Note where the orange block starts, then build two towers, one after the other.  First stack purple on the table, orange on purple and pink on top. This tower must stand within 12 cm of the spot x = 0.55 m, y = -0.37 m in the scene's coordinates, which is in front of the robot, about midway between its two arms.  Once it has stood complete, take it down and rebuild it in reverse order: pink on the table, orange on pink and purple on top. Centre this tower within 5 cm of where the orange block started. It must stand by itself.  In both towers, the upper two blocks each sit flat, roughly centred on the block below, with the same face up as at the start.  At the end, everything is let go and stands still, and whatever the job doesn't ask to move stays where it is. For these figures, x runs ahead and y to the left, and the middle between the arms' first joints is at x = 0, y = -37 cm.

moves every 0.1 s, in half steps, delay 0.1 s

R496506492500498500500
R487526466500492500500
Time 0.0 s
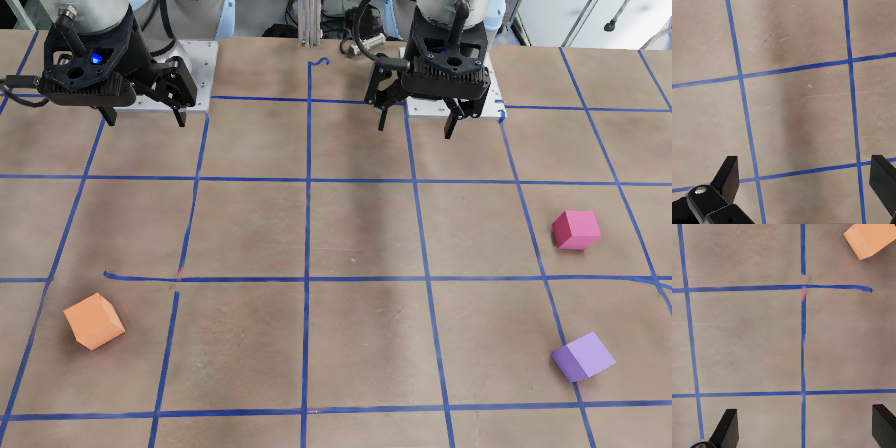C560 R443615356501600506400501496087 L534614356498600492400498509086

R472556429498482498500
R451594391496472498500
R430632356494462498500
R408668334494454498500
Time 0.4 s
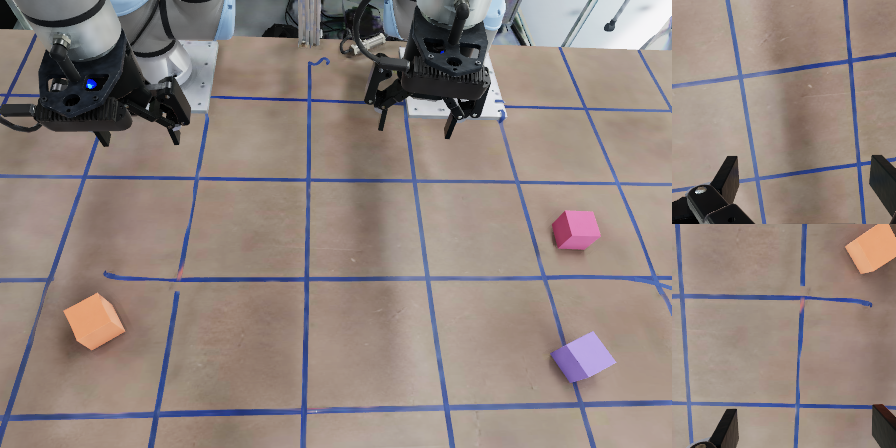C560 R440621349501600505401502490087 L534614356498600492400498509086

R421638366496462498500
R407658364496458500500
R393674365496454500500
R377696365494450500500
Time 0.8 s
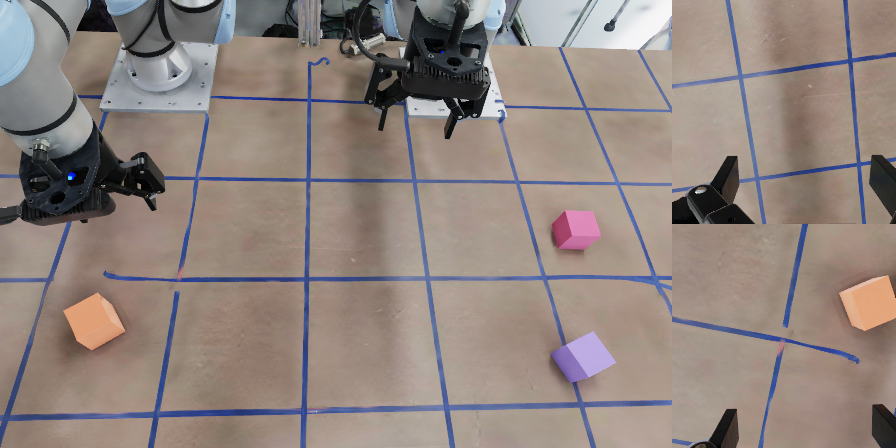C560 R430639331501600503404502473087 L534614356498600492400498509086

R401658395496460500500
R398660407496460500500
R402652422496462500500
R408642434496466500500
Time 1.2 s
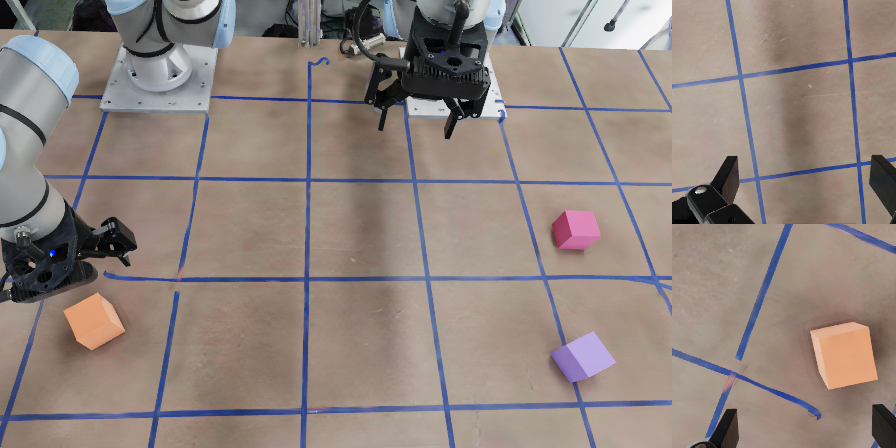C560 R417660317501600501411502455087 L534614356498600492400498509086

R425618450496472500500
R449582467498482500500
R470550481498488500500
R484526492
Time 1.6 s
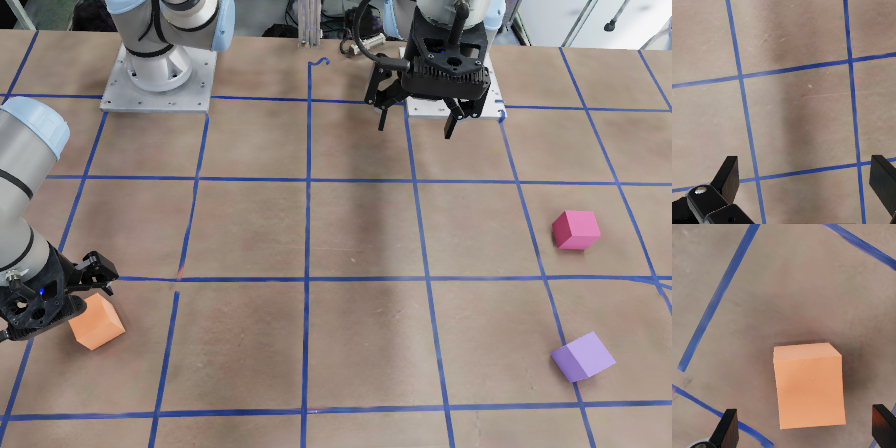C560 R408674310501600500417501445087 L534614356498600492400498509086

R492514496
R496506498
R498504500
hold
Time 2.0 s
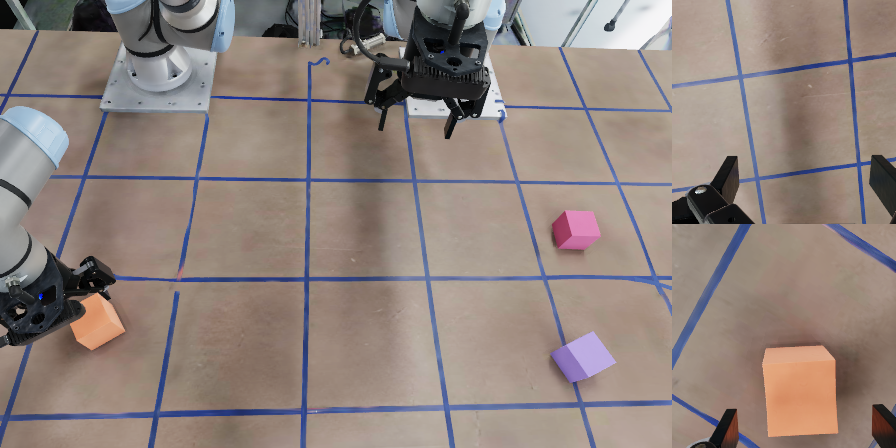C560 R406676309501600500418500443087 L534614356498600492400498509086

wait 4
L513510478500496500500
L550536423502482500500
L612578347504464500500
L692632269506442500500
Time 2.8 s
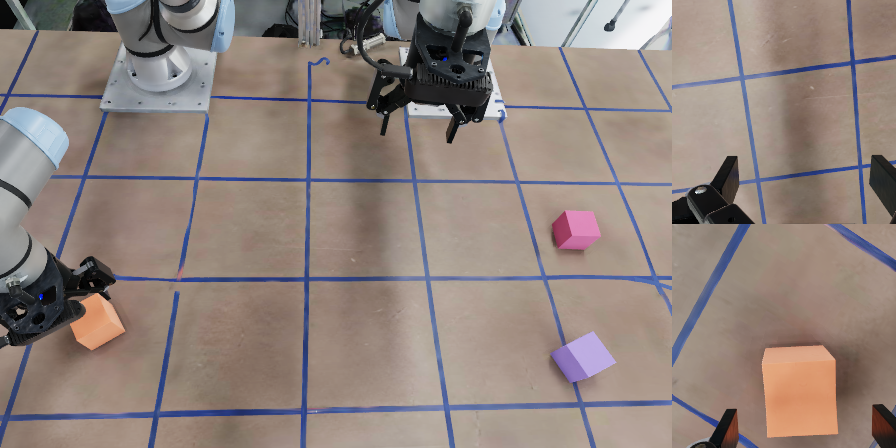C560 R406677309501600500418500443087 L536616353498600492400498507086

L673618298506450500500
L636592349504462500500
L690628331506452500500
L649600374504464500500
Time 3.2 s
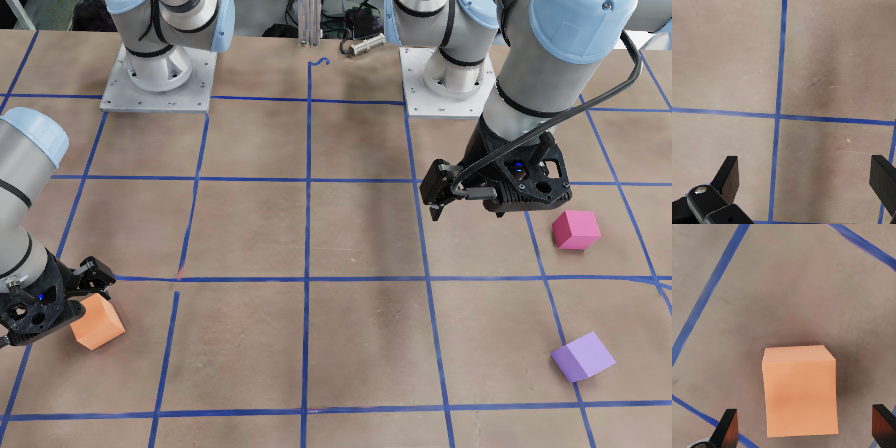C560 R406677309501600500418501443087 L555629329499600495401498487086

L736660338506446500500
L693630377504458500500
L650600410502468500500
L707642401504458500500
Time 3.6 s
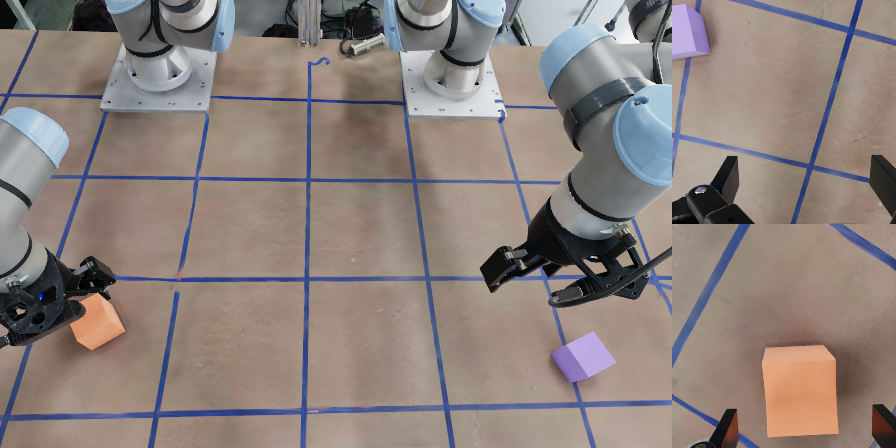C560 R406677309501600500418501443087 L577645312500600497405499469086

L662612426504466500500
L728660418504454500500
L680626440504464500500
L701644447504460500500
